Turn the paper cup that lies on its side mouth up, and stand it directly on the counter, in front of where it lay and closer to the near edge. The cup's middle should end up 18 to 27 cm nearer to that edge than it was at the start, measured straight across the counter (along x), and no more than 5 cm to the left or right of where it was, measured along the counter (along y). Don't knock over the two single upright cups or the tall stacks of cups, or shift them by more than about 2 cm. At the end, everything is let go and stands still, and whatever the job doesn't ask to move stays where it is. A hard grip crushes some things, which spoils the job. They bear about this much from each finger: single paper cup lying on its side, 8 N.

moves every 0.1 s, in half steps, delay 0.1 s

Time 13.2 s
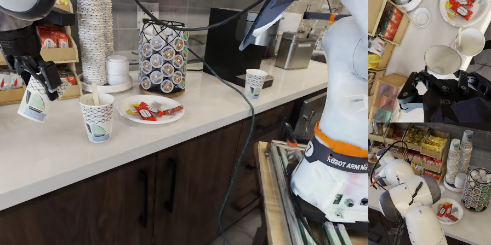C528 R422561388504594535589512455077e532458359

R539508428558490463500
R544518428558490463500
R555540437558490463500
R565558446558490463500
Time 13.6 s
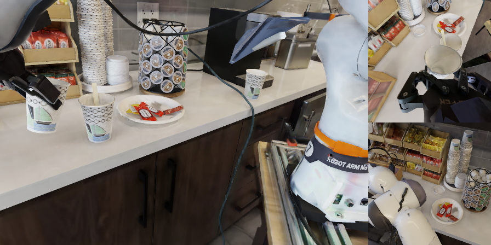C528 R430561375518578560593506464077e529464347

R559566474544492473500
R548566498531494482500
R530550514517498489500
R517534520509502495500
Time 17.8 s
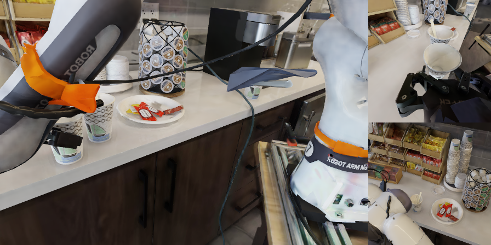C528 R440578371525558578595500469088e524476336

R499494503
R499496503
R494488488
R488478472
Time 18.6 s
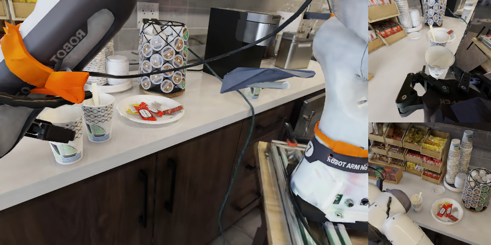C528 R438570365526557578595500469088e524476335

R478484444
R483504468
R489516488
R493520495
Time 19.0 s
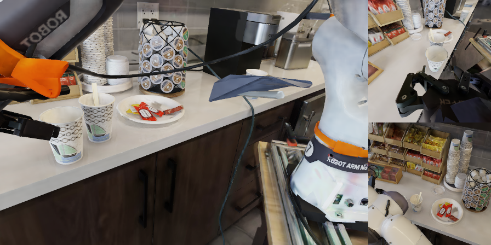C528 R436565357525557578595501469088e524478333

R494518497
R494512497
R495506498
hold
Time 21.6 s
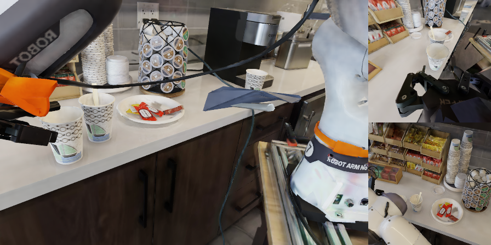C528 R435567356526557578595499469088e523481332

hold
hold
hold
hold
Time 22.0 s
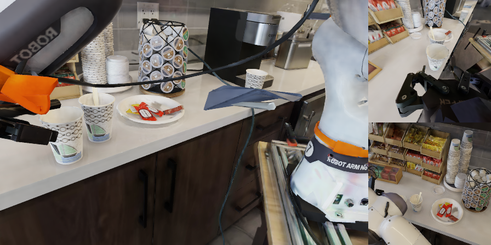C528 R435567356526557578595499469088e523481332

hold
hold
hold
hold
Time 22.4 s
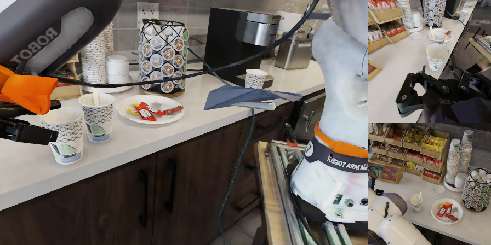C528 R435567356526557578595499469088e523481332

done
